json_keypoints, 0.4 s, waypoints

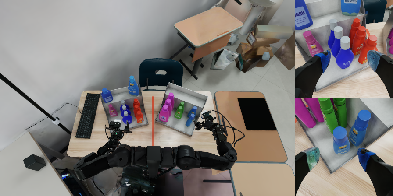R 317 -312 221, 66 40 -64, 51 -86 0, 59. L 271 211 272, 93 -11 -35, -12 -99 -1, 60. Camera -180 11 1345, 51 3 -86, 3 -100 -2
{"right": {"points": [237.9, -359.7, 297.2, 296.9, -278.2, 220.7, 337.5, -346.4, 220.5]}, "left": {"points": [159.5, 224.5, 313.9, 266.3, 171.2, 271.9, 276.2, 250.5, 272.7]}}

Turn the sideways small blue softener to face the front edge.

{"right": {"points": [239.2, -360.4, 298.4, 296.9, -278.1, 221.5, 338.5, -346.7, 221.2]}, "left": {"points": [153.6, 229.9, 317.5, 261.5, 179.0, 275.2, 269.6, 259.1, 276.2]}}
